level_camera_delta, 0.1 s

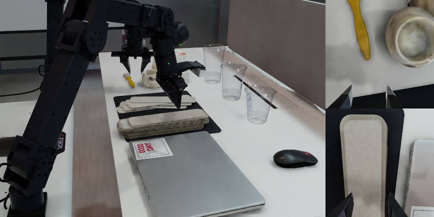R 35 381 920, 23 97 8, 30 1 -95, 41. L -102 395 1250, -3 94 33, 100 1 7, 39. Camera 475, 0 40 92, 100 0 0

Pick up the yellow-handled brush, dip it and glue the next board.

R498501511499501499499 L490503522500490501499
